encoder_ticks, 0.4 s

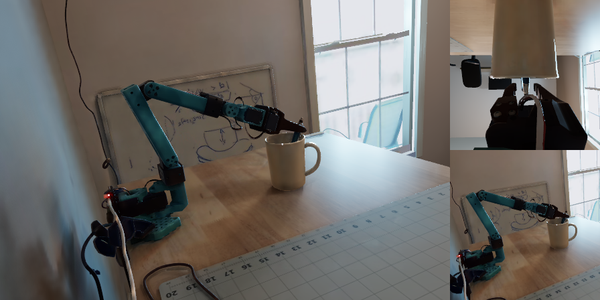R joints 1 -17 43 -1 -87, 288 -10 115, 90 -1 -43, 2 100 0, 26. Camera -61 -523 274, 34 89 -29, 91 -39 -14
2058,1853,2536,2038,1053,26

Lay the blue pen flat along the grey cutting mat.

2063,1864,2528,2029,1062,0
